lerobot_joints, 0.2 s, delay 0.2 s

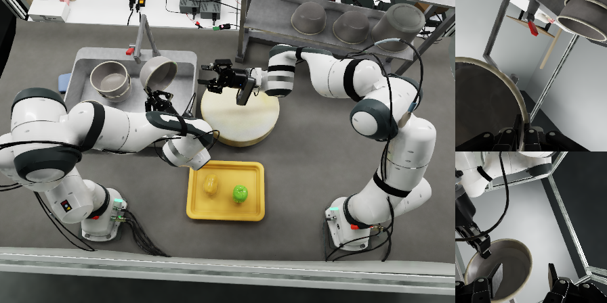R joints 22 30 18 -108 119 99 141, 417 110 385, -17 92 35, 35 -28 89, 60. L joints -52 6 -18 -143 78 71 4, 379 313 328, 76 64 14, -53 72 -44, 8. Camera -190 7 1220, 35 0 -94, 4 -100 1
{"right_j1.pos": 22.3, "right_j2.pos": 30.1, "right_j3.pos": 18.4, "right_j4.pos": -108.4, "right_j5.pos": 118.7, "right_j6.pos": 98.8, "right_j7.pos": 140.7, "right_grip.pos": 68, "left_j1.pos": -52.4, "left_j2.pos": 6.3, "left_j3.pos": -17.6, "left_j4.pos": -142.7, "left_j5.pos": 78.1, "left_j6.pos": 71.0, "left_j7.pos": 4.0, "left_grip.pos": 9}

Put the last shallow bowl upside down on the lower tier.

{"right_j1.pos": 27.2, "right_j2.pos": 34.2, "right_j3.pos": 18.9, "right_j4.pos": -98.8, "right_j5.pos": 120.7, "right_j6.pos": 105.7, "right_j7.pos": 143.1, "right_grip.pos": 67, "left_j1.pos": -52.6, "left_j2.pos": 6.8, "left_j3.pos": -17.5, "left_j4.pos": -144.1, "left_j5.pos": 81.7, "left_j6.pos": 71.2, "left_j7.pos": 3.1, "left_grip.pos": 0}
